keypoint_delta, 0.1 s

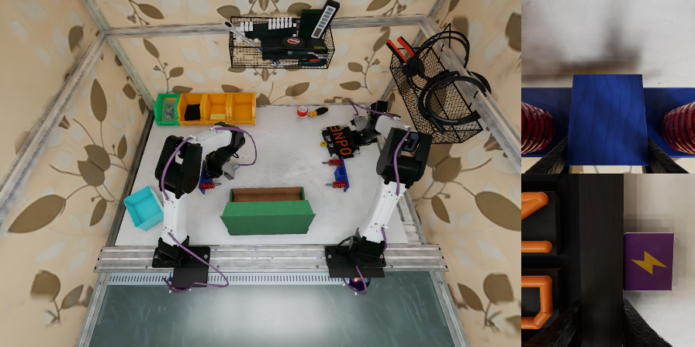R 401 812 603, -6 94 34, 99 0 17, 24. L -251 773 436, -62 78 -11, 1 -13 -99, 44. Camera 840, -3 87 49, 100 4 0

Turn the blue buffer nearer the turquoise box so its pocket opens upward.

R500500500524500504476500496 L492524511475489569476472483
